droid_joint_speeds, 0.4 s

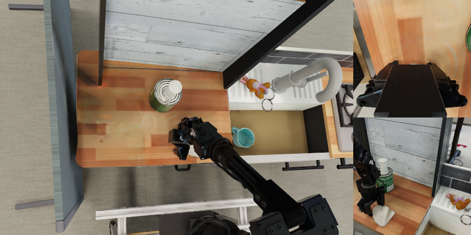R joints 20 11 45 1 34 -72, 223 78 14, 1 1 -100, 100 -1 1, 41. Camera 126 266 710, 21 -24 -95, 4 -97 26

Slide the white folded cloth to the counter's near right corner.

[-0.60, -0.02, 0.02, -0.04, -0.01, -0.57, 0.16]
